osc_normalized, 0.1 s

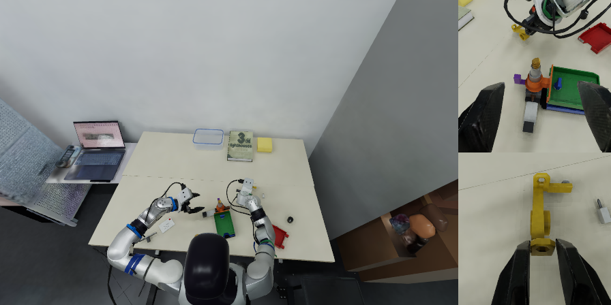R 416 -133 67, 55 -18 -82, -29 -96 2, 18. L 300 92 218, 35 -79 -50, -91 -41 0, 59. Camera -48 -63 1021, 62 3 -79, 2 -100 -2

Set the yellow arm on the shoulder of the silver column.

[-0.006, 0.013, 0.034, -0.031, -0.074, 0.083, 1.00, 0.000, 0.000, 0.000, 0.000, 0.000, 0.000, -0.49]
